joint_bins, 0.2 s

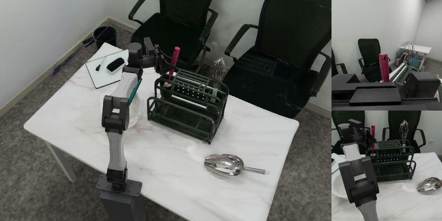R joints 2 111 94 11 64 2, 514 -135 286, 47 -88 -5, -88 -47 6, 48. Camera -473 -314 1302, 58 12 -81, 21 -98 0

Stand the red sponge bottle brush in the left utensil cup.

134 123 126 124 134 130 165
